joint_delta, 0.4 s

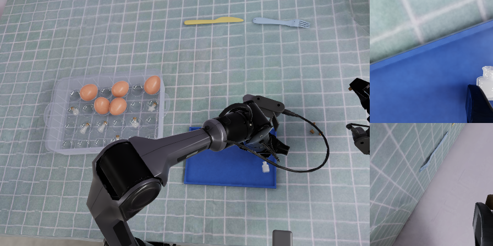R joints 3 84 -21 -38 -47 -92, 345 -184 146, 82 46 -35, 8 50 86, 7. L joints -53 110 -70 12 50 -35, 260 21 21, 12 -5 -99, -38 -93 0, 24. Camera -30 7 863, 38 21 -90, 6 -98 -21

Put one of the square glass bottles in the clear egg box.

R500500500500500500495 L504512498502501502495
